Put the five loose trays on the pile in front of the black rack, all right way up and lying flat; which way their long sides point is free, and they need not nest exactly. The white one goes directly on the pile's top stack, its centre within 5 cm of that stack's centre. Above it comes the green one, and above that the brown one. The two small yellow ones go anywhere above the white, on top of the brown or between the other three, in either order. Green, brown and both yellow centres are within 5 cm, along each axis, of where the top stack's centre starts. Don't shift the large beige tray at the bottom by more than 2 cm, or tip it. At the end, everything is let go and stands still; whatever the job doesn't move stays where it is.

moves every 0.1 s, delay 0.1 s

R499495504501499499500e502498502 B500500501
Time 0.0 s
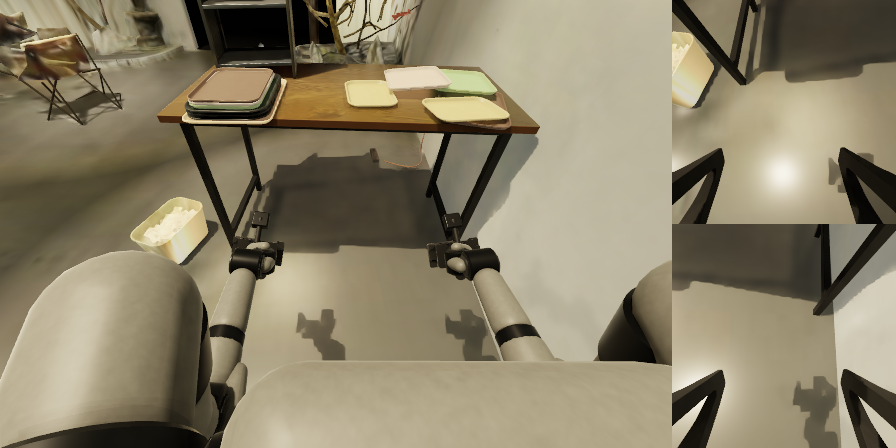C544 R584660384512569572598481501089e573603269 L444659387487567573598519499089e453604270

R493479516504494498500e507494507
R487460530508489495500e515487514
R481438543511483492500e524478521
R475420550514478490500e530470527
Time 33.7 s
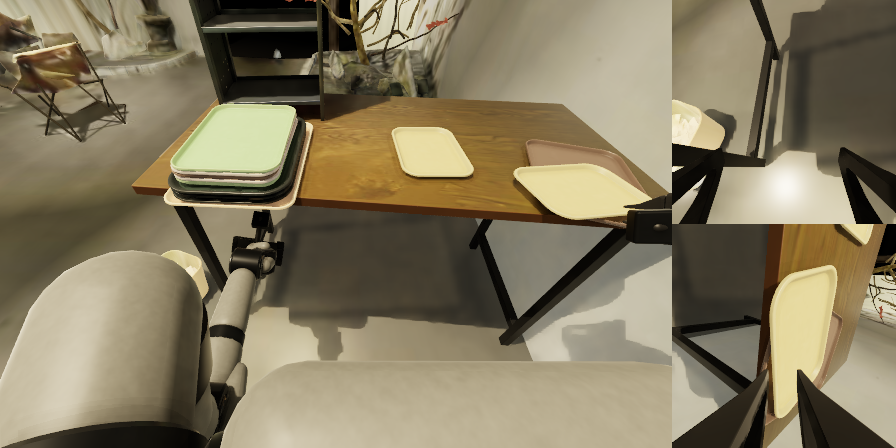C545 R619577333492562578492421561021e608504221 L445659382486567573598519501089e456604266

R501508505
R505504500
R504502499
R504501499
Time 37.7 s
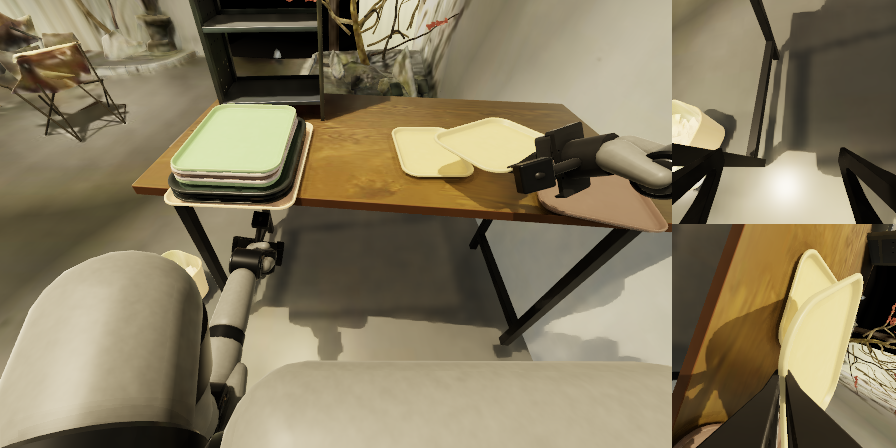C545 R576570358463563569468422554004e612506246 L445659382486567573598519501089e456604266

R433488522501480499497
R433490520500480499497
R431492518500480499497
R431492518501481499497
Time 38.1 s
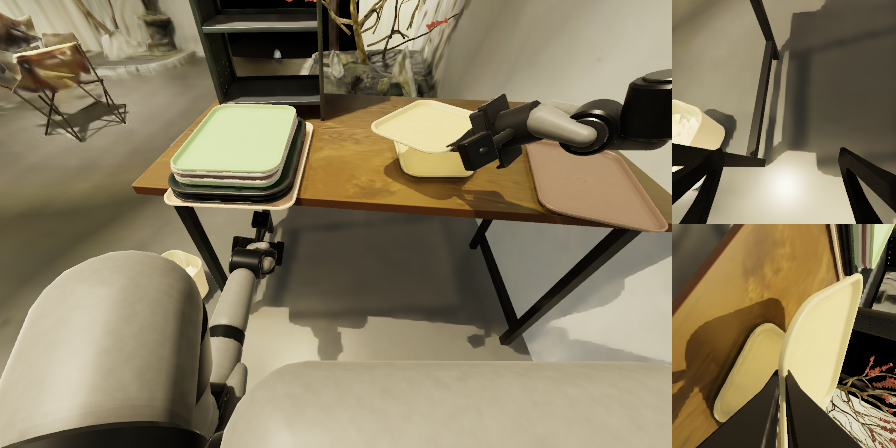C545 R550565367447563557454422543004e609508263 L445659382486567573598519501089e456604266

R430494516501481500497
R429494514501481500497
R428496512500481499497
R428497511500482499497
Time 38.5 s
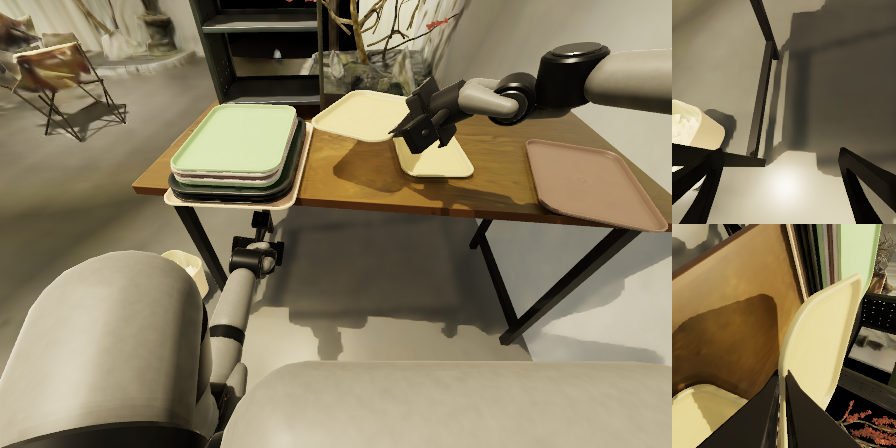C545 R523562374435563542444422529004e601513282 L445659382486567573598519501089e456604266

R427498509501483500497
R427500506501483500497
R430500505500483500497
R434500504500485500497
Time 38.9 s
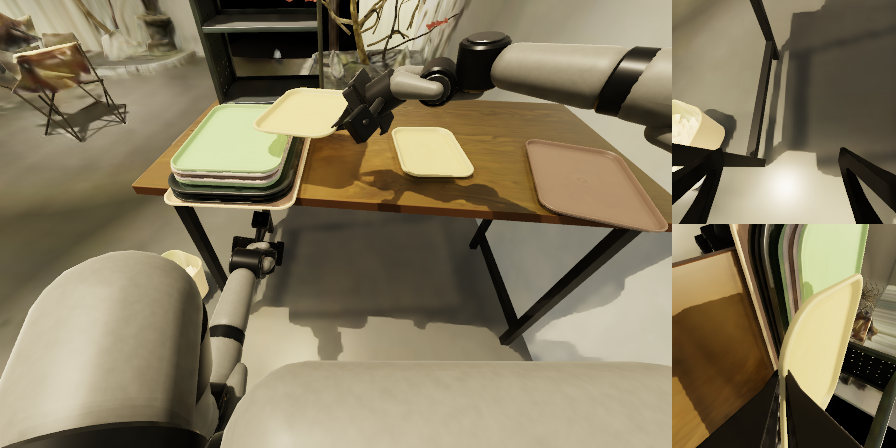C545 R496562378428564527438423515004e585521299 L445659382486567573598519501089e456604266

R443500503500487501497
R449501501500488501497
R459504502500491500497
R464507500500492500497
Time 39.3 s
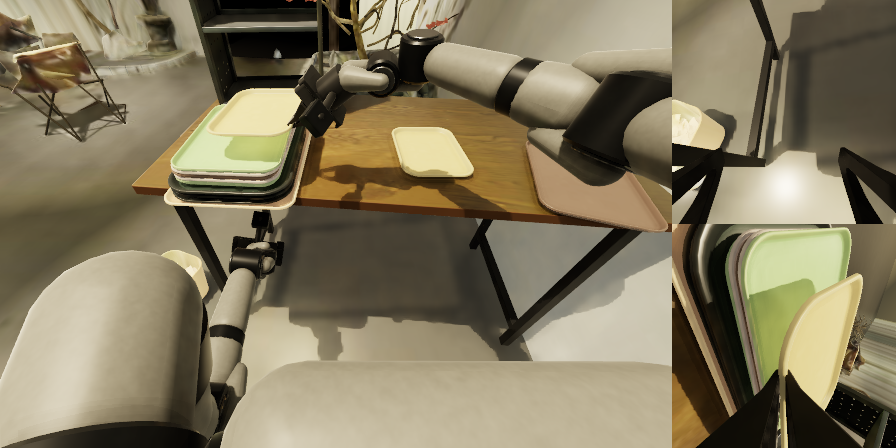C545 R475562381424564515436423505004e565527308 L445659382486567573598519501089e456604266

R475515498500494500497
R484523498499496501497
R493522497
R498515500
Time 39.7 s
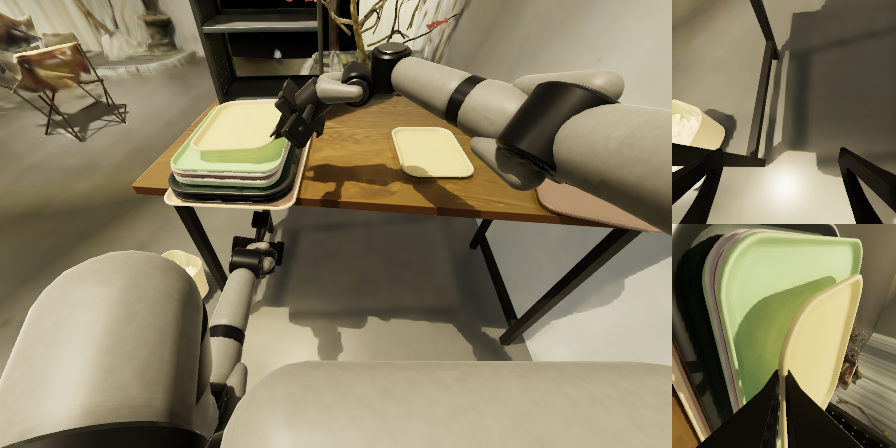C545 R467570381425565510435424501004e553531311 L445659382486567573598519501089e456604266

R499506499
hold
R499498499
hold
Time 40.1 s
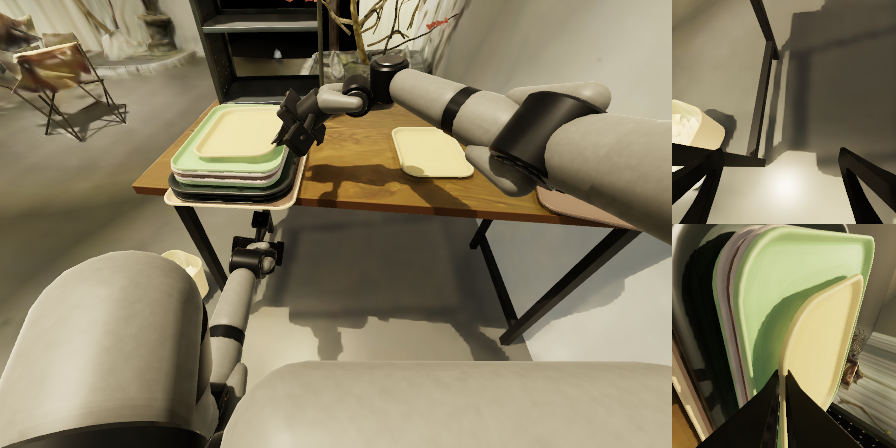C545 R467573381424564509435424501004e553533311 L445659382486567573598519501089e456604266

R500499499501500500515
R500499499501500500515
R506493498500500500512
R515488500
R530482501
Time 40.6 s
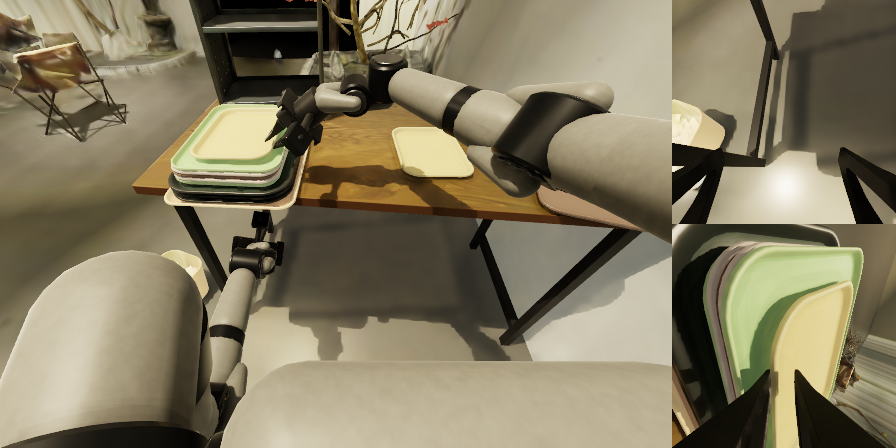C545 R466571379422563507437422500017e555532311 L445659382486567573598519501089e456604266

R540479501501503499500
R552487503500508499500
R560495506499513500500
R571502508498517501500
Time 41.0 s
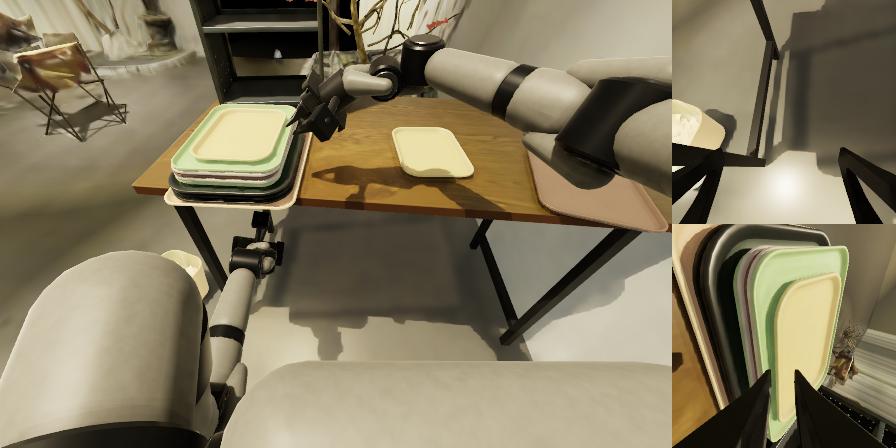C545 R480563379422562512438422504017e569528307 L445659382486567573598519501089e456604266

R577503509498520502500
R579503509498521502500
R578502508499520502500
R577503505498520502500
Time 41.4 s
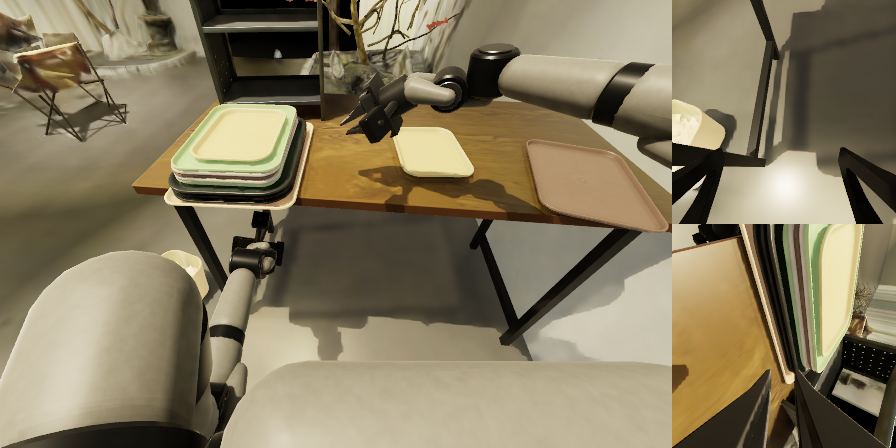C545 R508564382425560529444420521017e590523297 L445659382486567573598519501089e456604266

R576504502497520502500
R576504497498521502500
R576504494498521503500
R574505487497521503500
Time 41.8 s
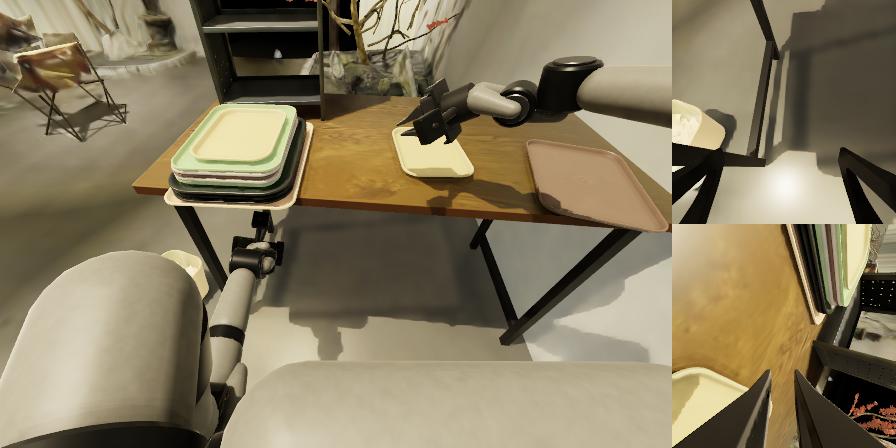C545 R536565382433558547455418537017e603517283 L445659382486567573598519501089e456604266

R574505483498522503500
R571505475498521503500
R571506472498521503500
R568506467497521503500
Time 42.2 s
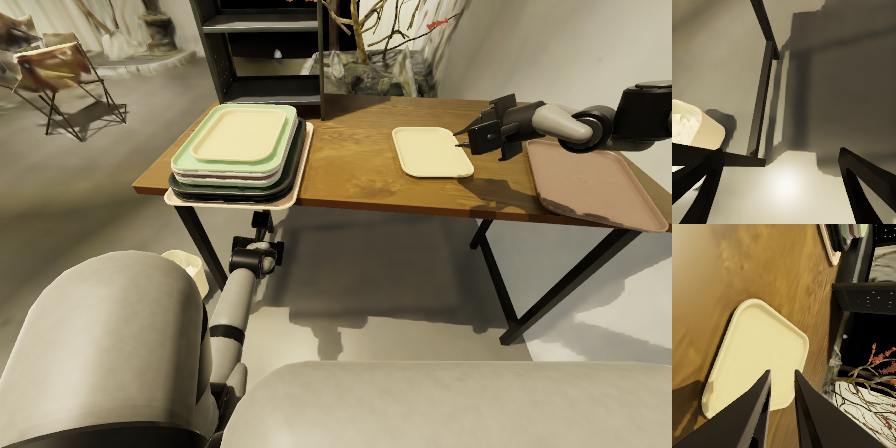C545 R563567375446557562472418550017e611512265 L445659382486567573598519501089e456604266

R565507463497521503500
R561507458498521503500
R559507454498521503500
R557508452498520503500
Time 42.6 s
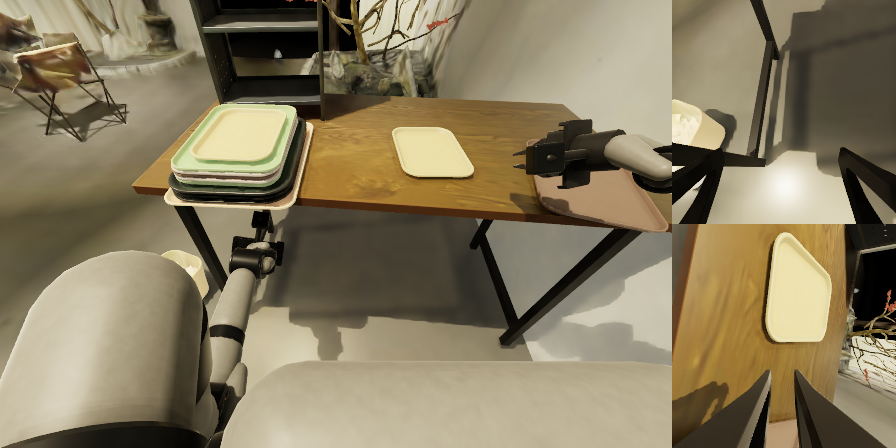C545 R587570360462557573490419558017e613507246 L445659382486567573598519501089e456604266

R557507452499521503500
R554507454498520503500
R550507455498518503500
R546510464499516503500
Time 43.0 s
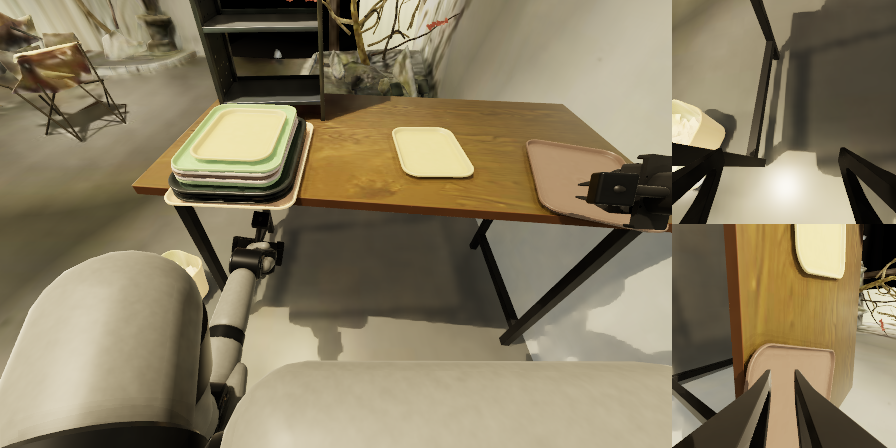C545 R609573342480558579508421560017e610504229 L445659382486567573598519501089e456604266

R541515469499515503500
R529520488498510502500
R519525501498506502500
R510522508499503501500
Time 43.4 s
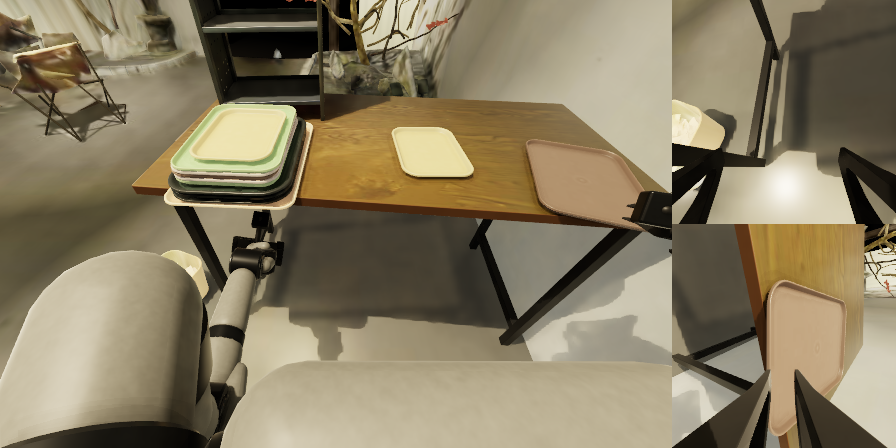C545 R624578334492558581520421558017e609504224 L445659382486567573598519501089e456604266

R501517508
R500510503
R502506498
R502503498
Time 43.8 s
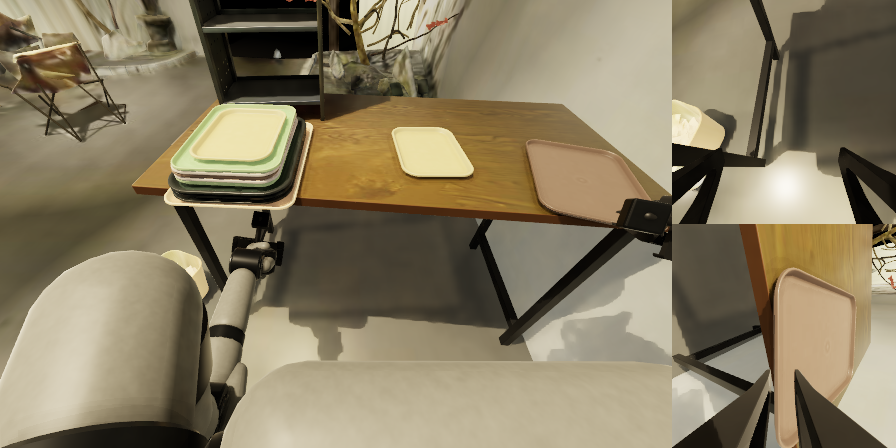C545 R625583337492558581521421558017e611505230 L445659382486567573598519501089e456604266

R501503498
R501503497
R501501498
R501501499
hold
R502506503
R503511506
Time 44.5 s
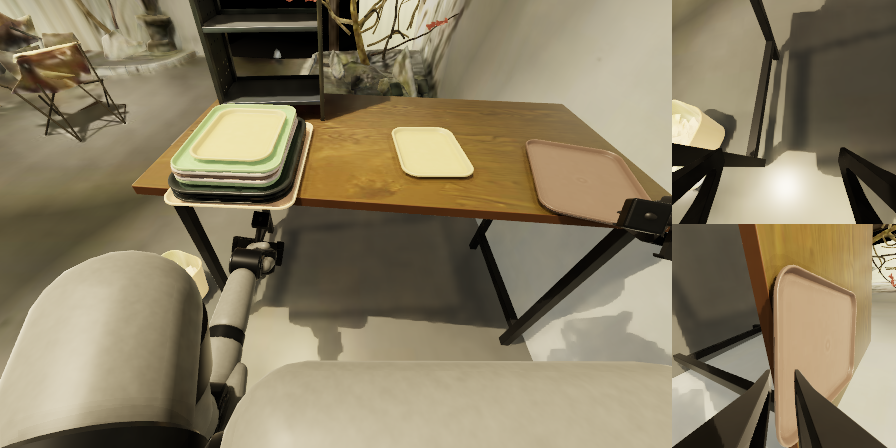C545 R625583337493558581521421558017e611505231 L445659382486567573598519501089e456604266

R503515510
R502515512
R503511514
R503506515
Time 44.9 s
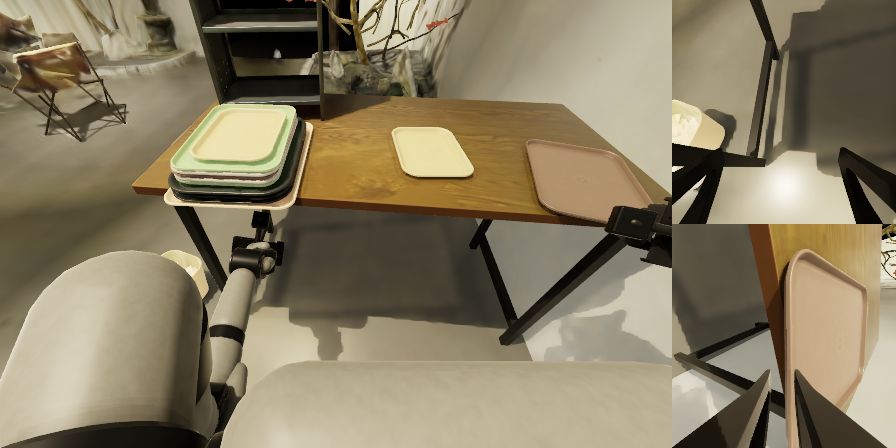C545 R628590340494559580522422559017e613507237 L445659382486567573598519501089e456604266

R502504513
R501504511
R499502508
R498501505
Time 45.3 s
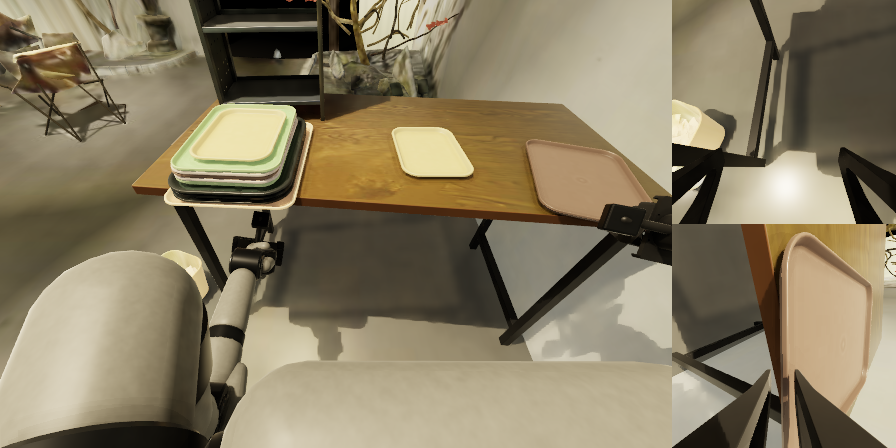C545 R629592344494559580522422559017e614509242 L445659382486567573598519501089e456604266

R497501503500498501493
R498501503500498501493
R499500503500499500486
R497500503500499500490
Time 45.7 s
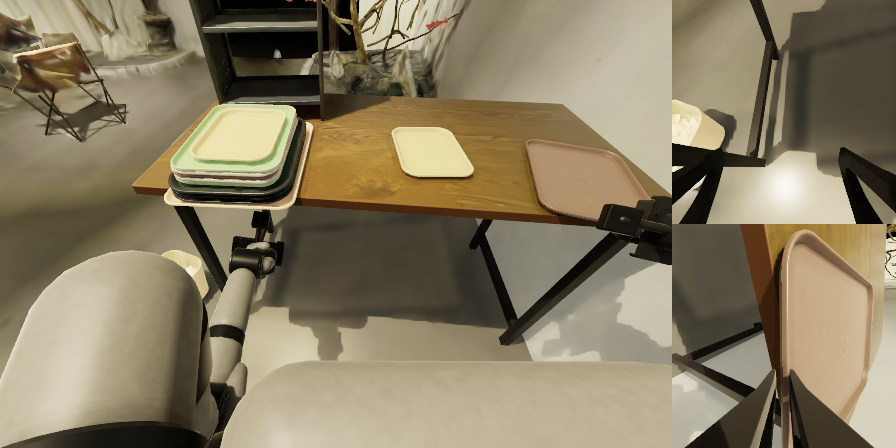C545 R630592345493559581522422559007e614510243 L445659382486567573598519501089e456604266

R496501501
R496500501
R497500501
R498500501
R498500501
R498500501
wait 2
R499492500
R499484500
R494470501
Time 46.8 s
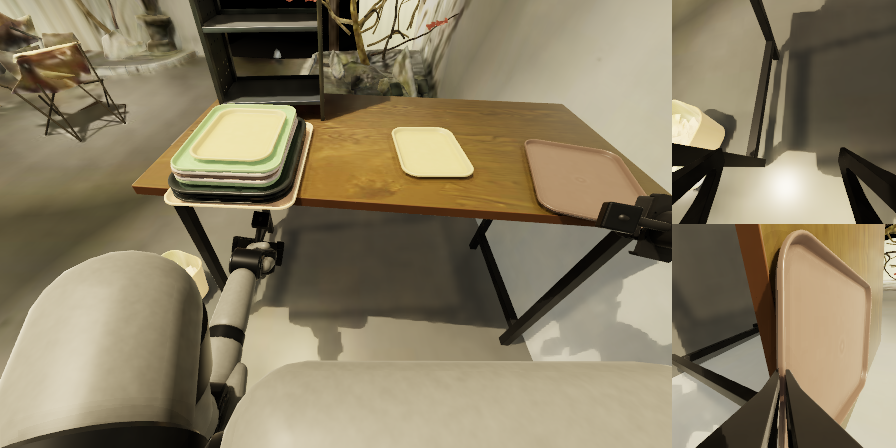C545 R628592345492559580521422559004e614509242 L445659382486567573598519501089e456604266

R489457503
R474459510502500499497
R459468516503498499497
R443476519502497500497
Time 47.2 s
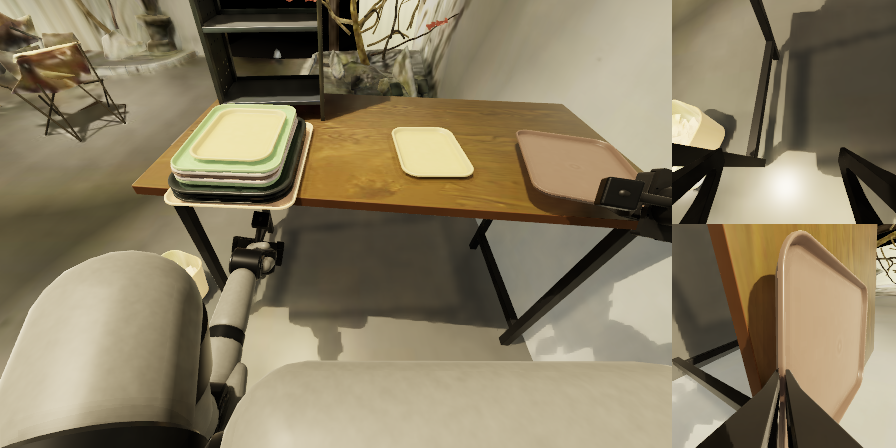C545 R620581347491561579520423561004e612506237 L445659382486567573598519501089e456604266

R436479521501496500497
R432480522502495500497
R434479522502495500497
R434479522502496500497
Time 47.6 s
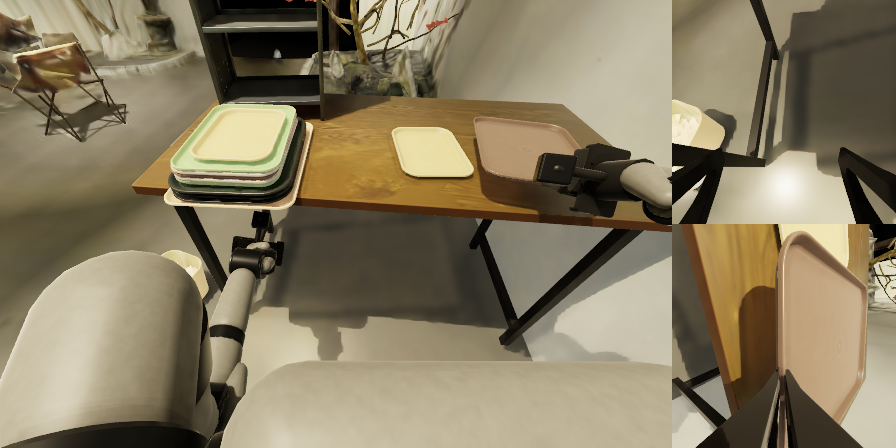C545 R594575354487561578517424563004e612506240 L445659382486567573598519501089e456604266

R433478522502496500497
R430480521502495500497
R430479521502495499497
R430480519502495499497
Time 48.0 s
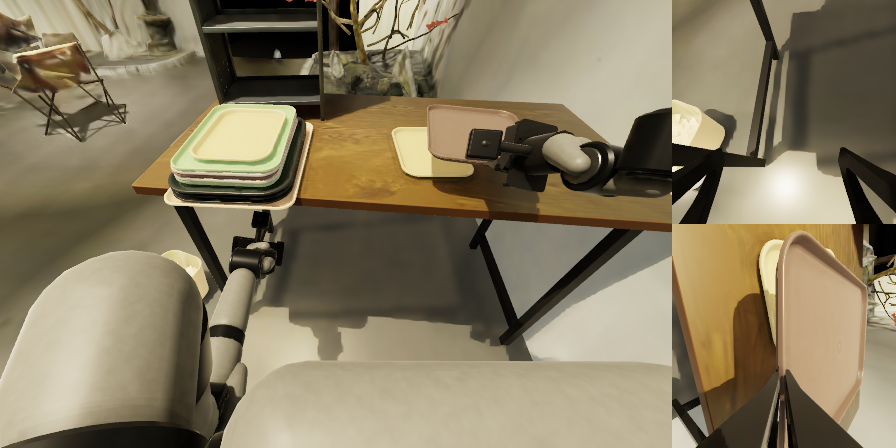C545 R568570362484562577514425564004e611506254 L445659382486567573598519501089e456604266

R428480517503495500497
R427483513503495500497
R427484512502495500497
R428486510502495501497
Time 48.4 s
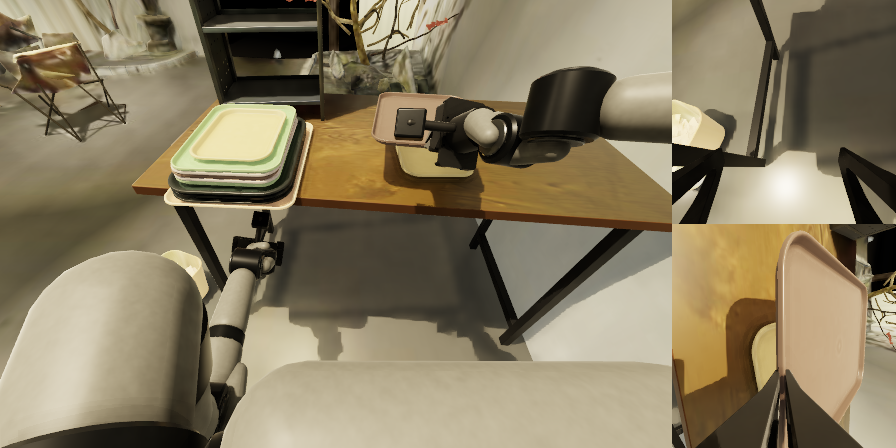C545 R540565367479562576510424565004e604508273 L445659382486567573598519501089e456604266

R429487509502496501497
R429490505501497500497
R427491503502496500497
R426491499502495500497
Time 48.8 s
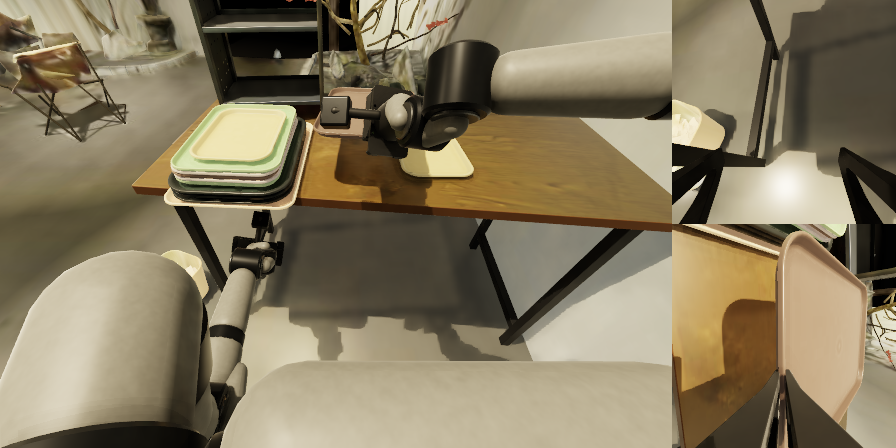C545 R511562370475562574506425566004e590511291 L445659382486567573598519501089e456604266

R428492497501496501497
R427494494502497501497e447517528
R427495491502496501497
R430495490502496501497
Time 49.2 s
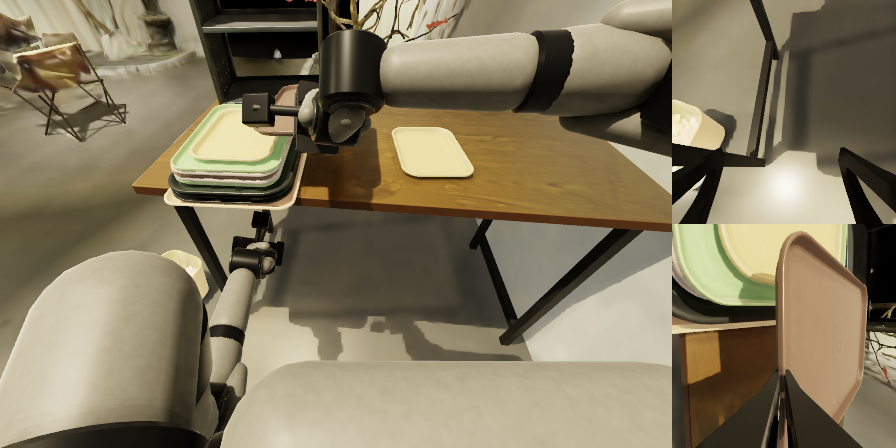C545 R483561368472562573503425566004e570516303 L445659382486567573598519501089e456604266

R437496491501497500497
R445493494502498501497
R452494494502498501497
R462498495502498500497
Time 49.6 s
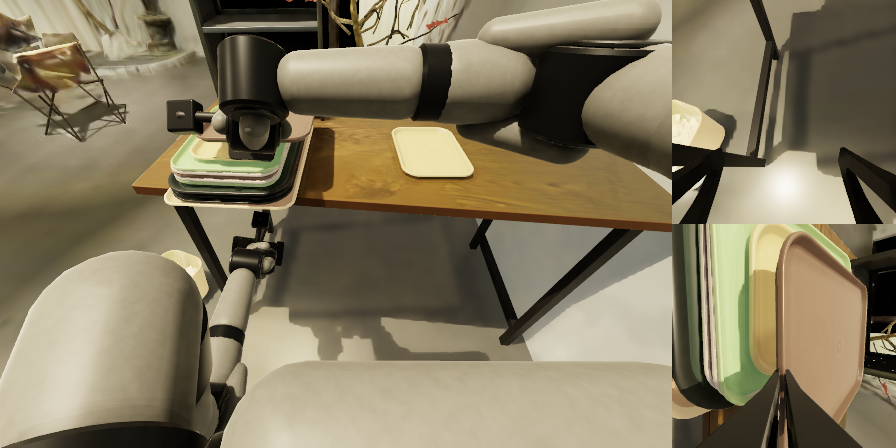C545 R459561364469563571500425566004e549520307 L445659382486567573598519501089e456604266

R468502497
R478512499
R486520499
R496521501
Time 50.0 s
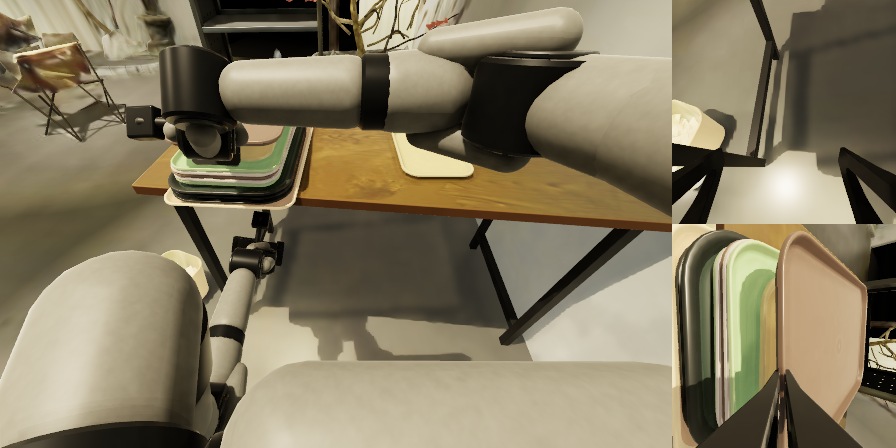C545 R447564362468562571499424566004e538522306 L445659382486567573598519501089e456604266

R500514504
R501508503
R502504502
R501501502
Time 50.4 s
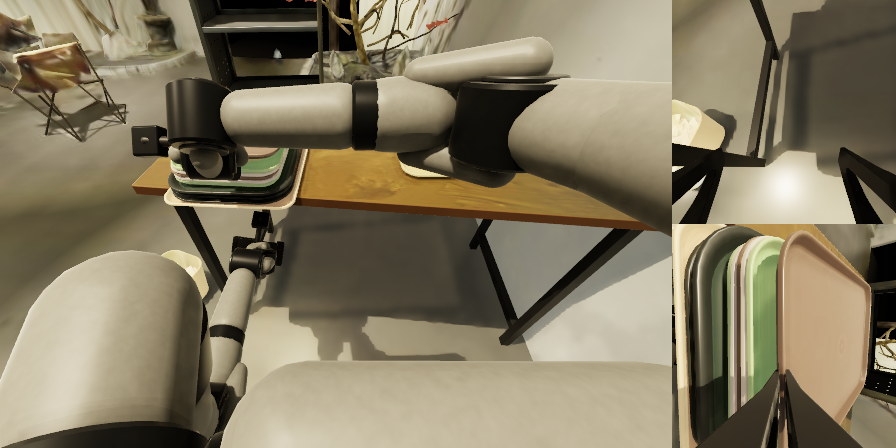C545 R446569363468561572500424565004e537526306 L445659382486567573598519501089e456604266

R502501502
R502501502
R502501502
R502501502
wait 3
R500500500500499500514
R500500499500499500514
R502494493500500500512
R506489489
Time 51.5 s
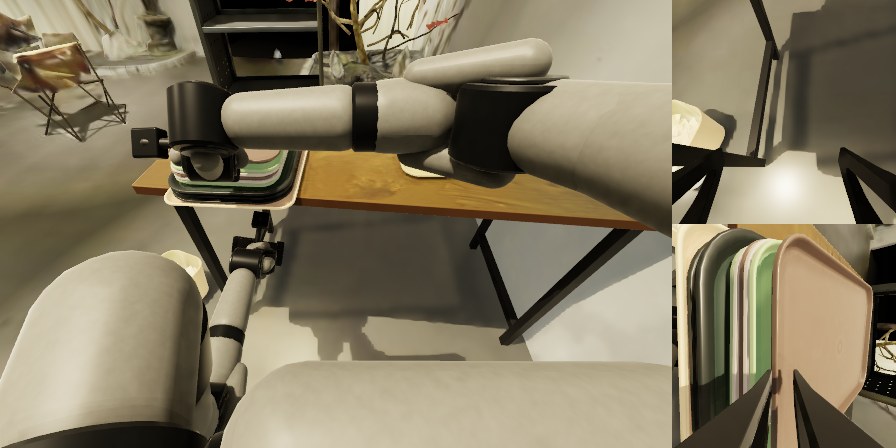C545 R446569362467561572499424564016e538526307 L445659382486567573598519501089e456604266

R515482480
R523475477
R539483492500499499500
R551493507501499498500
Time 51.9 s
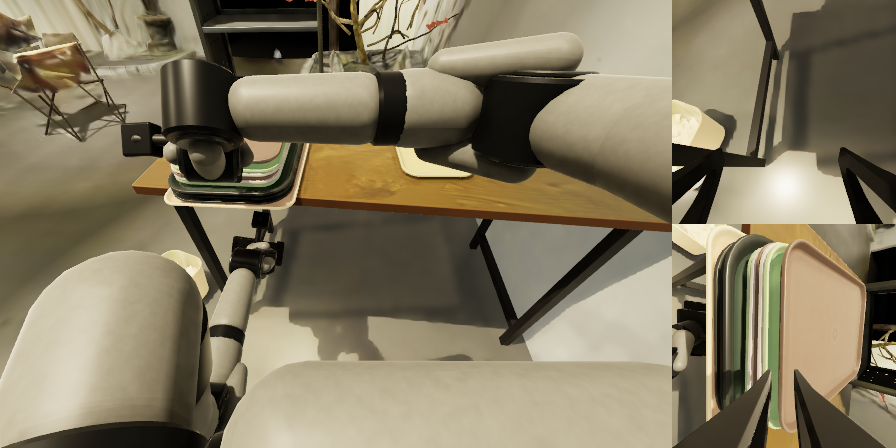C545 R451562353465561571498424564017e545524307 L444659382486567573598519501089e456604266

R567501520501500497500e563487495
R571505520500499497500
R572503520500499497500
R572500522501500497500
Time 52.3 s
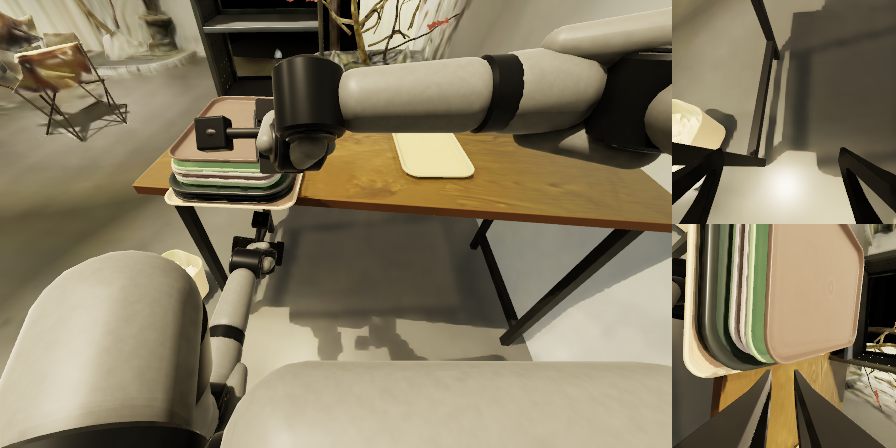C545 R475563359465561571494423563017e568519304 L445659382486567573598519501089e456604266

R572501518501499497500
R572503516501499497500
R573505513501499497500
R572505511501499497500
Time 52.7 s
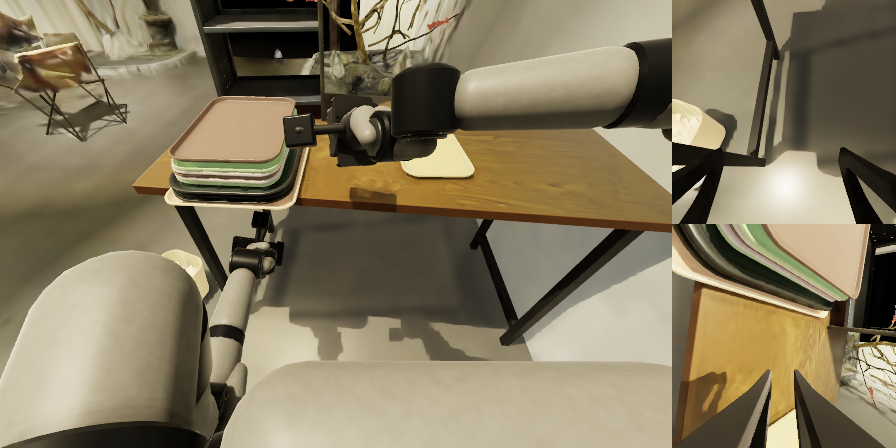C545 R502564366464561571490422562017e589512292 L445659382486567573598519501089e456604266

R572506507501499497500
R572507505501499497500
R572509502501499497500
R572510501501499497500
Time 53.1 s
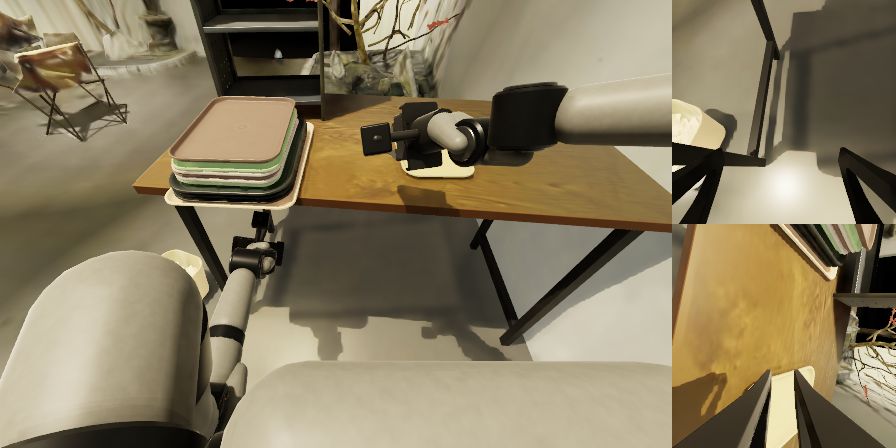C545 R529567368463560571484421559017e603508275 L445659382486567573598519501089e456604266

R574512501500500497500
R573514498500500497500
R569516497500499497500
R566515497
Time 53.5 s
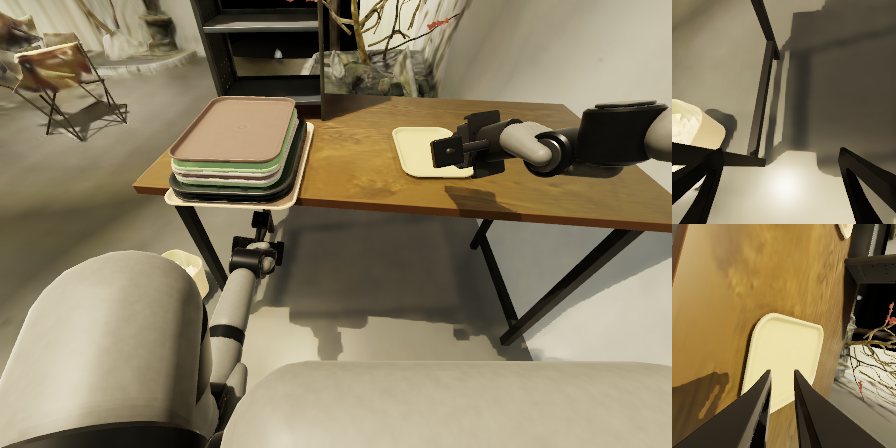C545 R556571369463560571479421557017e609508263 L445659382486567573598519501089e456604266

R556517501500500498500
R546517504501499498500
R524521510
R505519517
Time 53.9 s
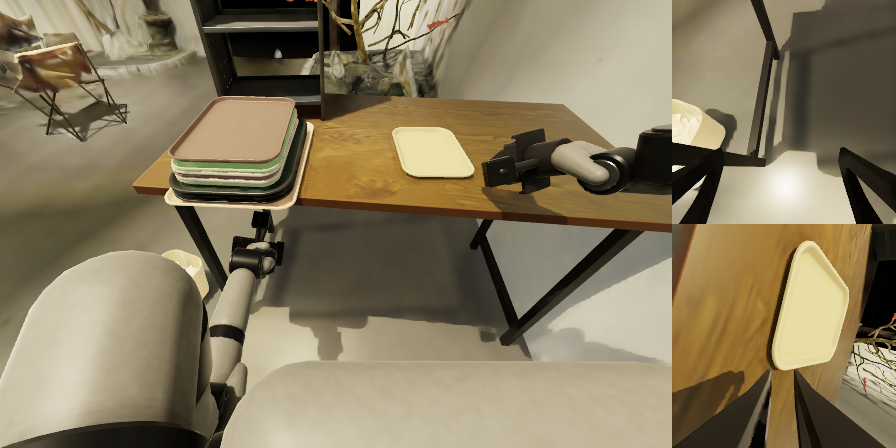C545 R578580369465562570476422557017e611510260 L445659382486567573598519501089e456604266

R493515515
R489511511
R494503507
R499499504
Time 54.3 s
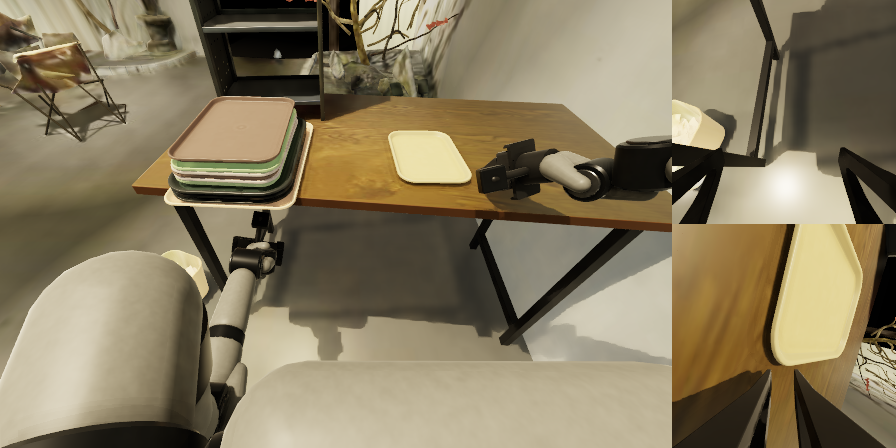C545 R577586373464562570476422558017e611514265 L445659382486567573598519501089e456604266

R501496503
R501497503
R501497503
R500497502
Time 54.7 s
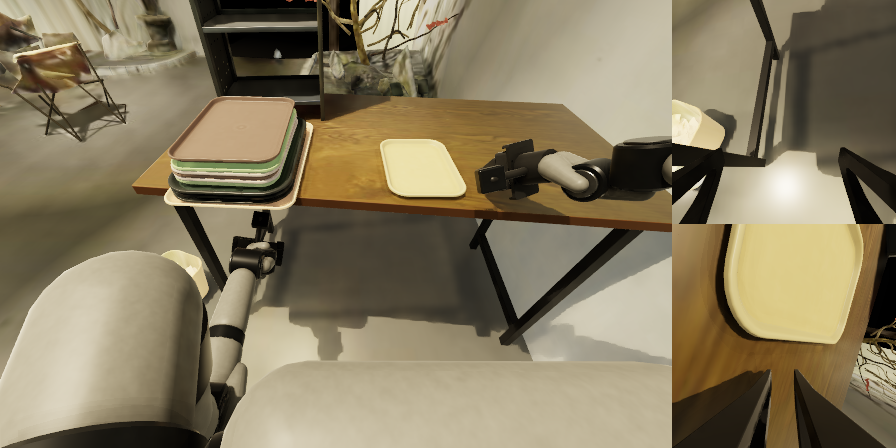C545 R577586374464562570476422557017e611514266 L445659382486567573598519501089e456604266

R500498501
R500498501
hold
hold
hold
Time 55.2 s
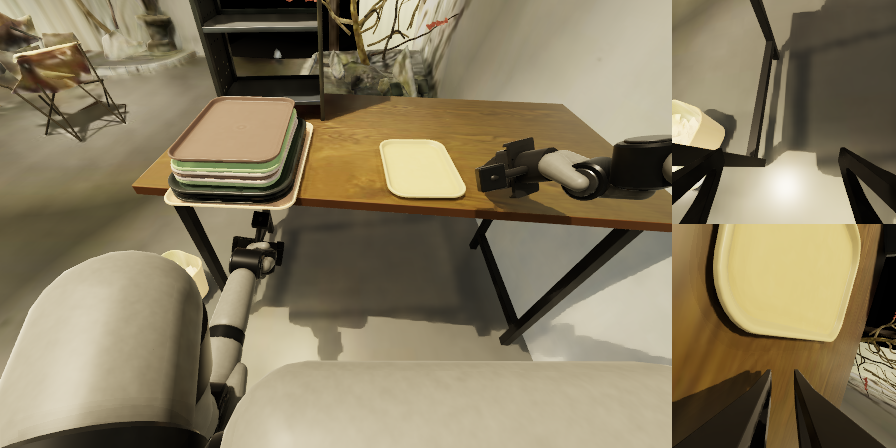C545 R578585374464562570476421557017e611514265 L445659382486567573598519501089e456604266

hold
R498496492
R495491485
R488484469
R492480458
R489484452
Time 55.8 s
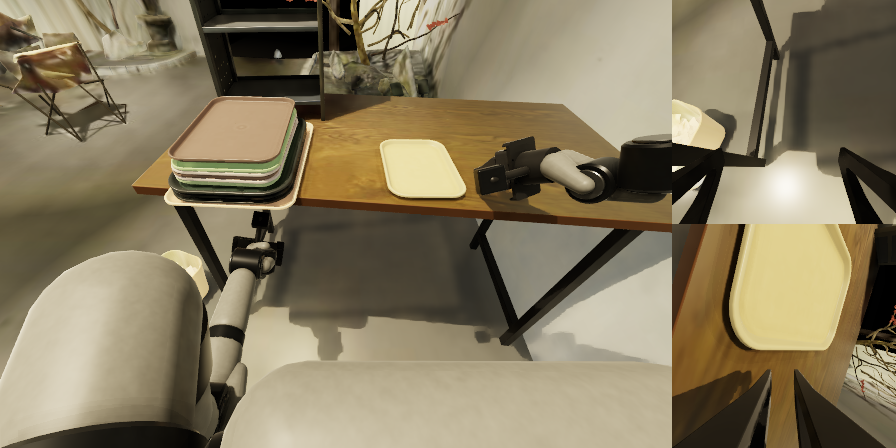C545 R573581366463561570475421556017e612511259 L445659382486567573598519501089e456604266

R488489454
R489507477
R491519502
R494520512
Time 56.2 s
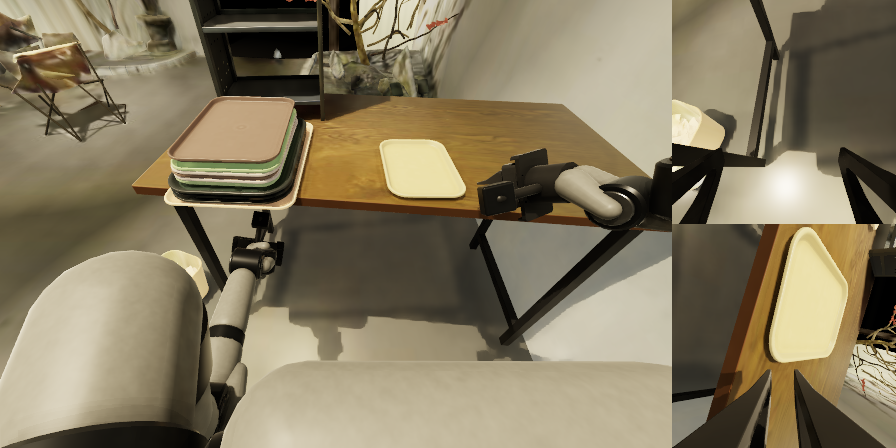C545 R568580353464561571476421557017e612507248 L445659382486567573598519501089e456604266

R490516508
R497507506
R500503503
hold
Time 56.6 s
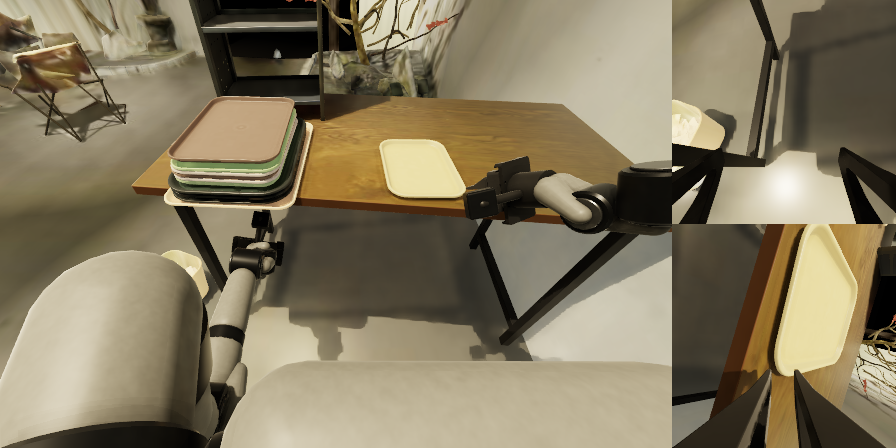C545 R566585356464562570476421557017e612509254 L445659382486567573598519501089e456604266

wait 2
R499507505
R497513510499501500500
R494515513
R491513513
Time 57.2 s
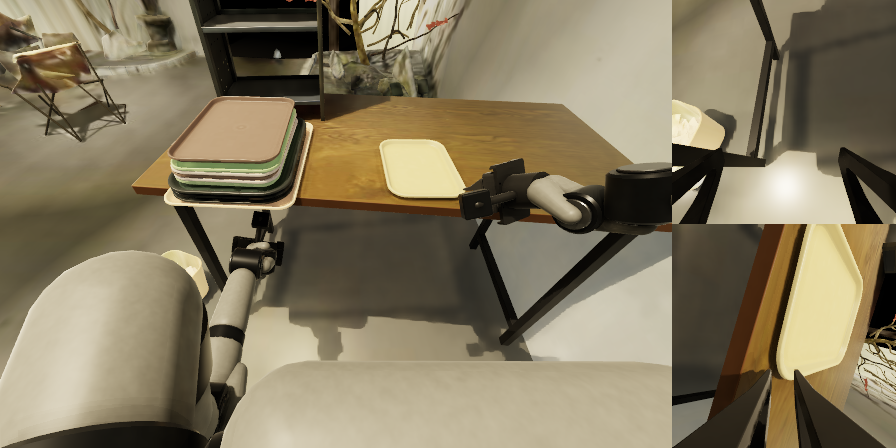C545 R566588359465562570476422557017e612510258 L445659382486567573598519501089e456604266

R492509513
R493507511
R496505506499500501496
R499505502
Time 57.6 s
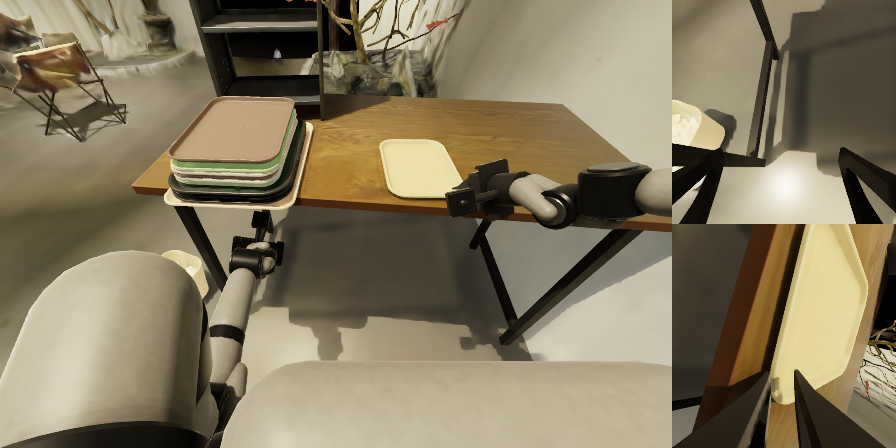C545 R563591364465562570476422557016e611513264 L445659382486567573598519501089e456604266

R500506500499500501495
R499504500
R498503500500500500489
R498502499500500500490
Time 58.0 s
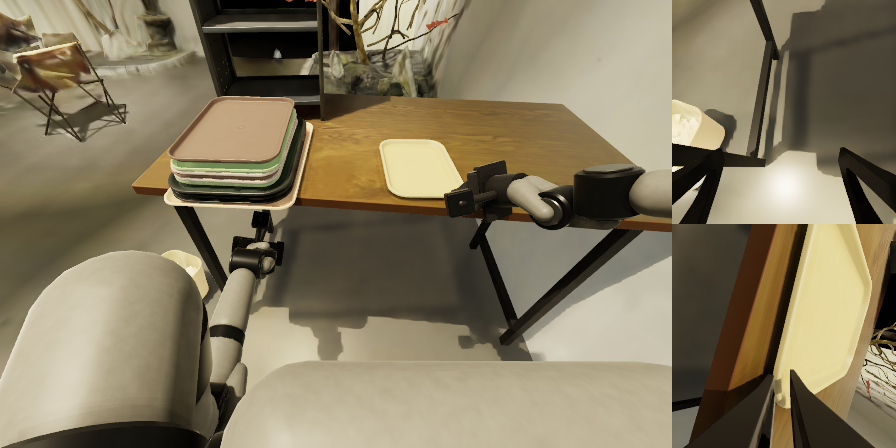C545 R563592365465562570476422557007e611514265 L445659382486567573598519501089e456604266

R498502499
R499502499
R499502499
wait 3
R500492500
R500483500
R502466500
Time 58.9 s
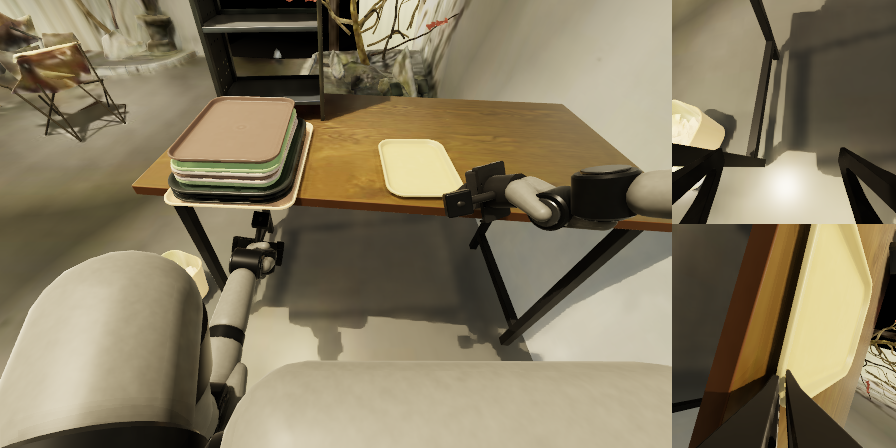C545 R563592365465562570476422558004e611513264 L445659382486567573598519501089e456604266

R500451500
R496442504
R491442504
R469455502
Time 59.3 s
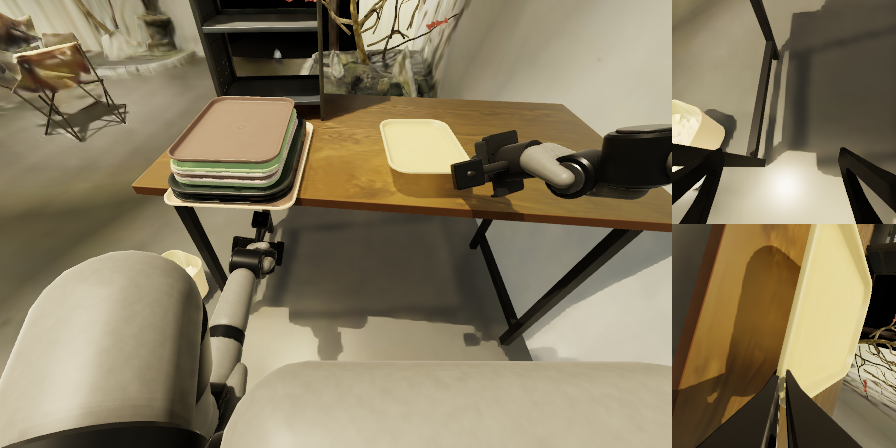C545 R561575365465563570476422558004e610508260 L445659382486567573598519501089e456604266

R453467503
R437480503
R425484502499498500497
R424486502
